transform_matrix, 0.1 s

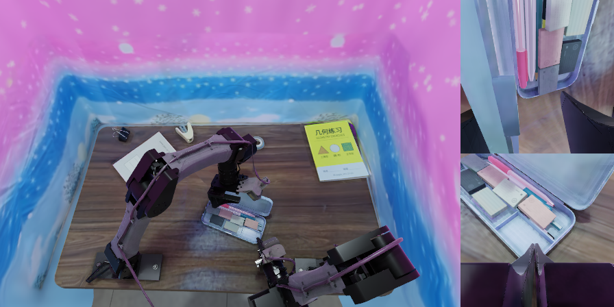R 83 -94 29, 90 40 -19, 41 -91 5, 0. L 212 34 48, -42 -5 -91, -88 29 39, 62. Camera -90 -18 891, 49 2 -87, 3 -100 -1
right matrix: 0.148 0.412 0.899 0.083 0.124 -0.909 0.397 -0.094 0.981 0.052 -0.186 0.029; gripper: 0.000
left matrix: -0.241 -0.875 -0.419 0.212 -0.957 0.287 -0.047 0.034 0.162 0.390 -0.907 0.048; gripper: 0.062

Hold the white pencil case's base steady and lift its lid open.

right matrix: 0.184 0.414 0.891 0.080 0.133 -0.909 0.395 -0.094 0.974 0.046 -0.222 0.024
left matrix: -0.218 -0.886 -0.410 0.208 -0.960 0.270 -0.074 0.036 0.176 0.377 -0.909 0.059; gripper: 0.061
